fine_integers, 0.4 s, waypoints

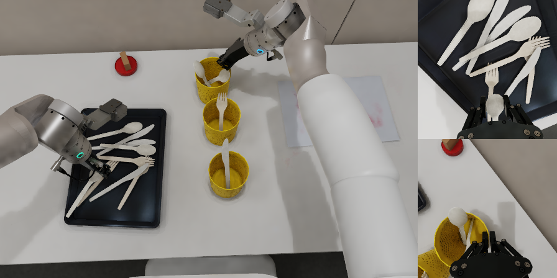R 670 -54 105, 27 47 -84, 85 -53 -2, 4. L 398 250 54, 0 -1 -100, -50 -86 1, 30. Camera 149 -10 852, 38 -1 -93, -3 -100 0
66997,-5433,10457,-24184,-13393,-6945,430,39786,25005,5394,30267,-8160,-27,3009

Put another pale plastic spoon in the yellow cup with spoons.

66957,-5392,10406,-24173,-13333,-7044,0,39927,25029,6686,30374,-7985,29,0
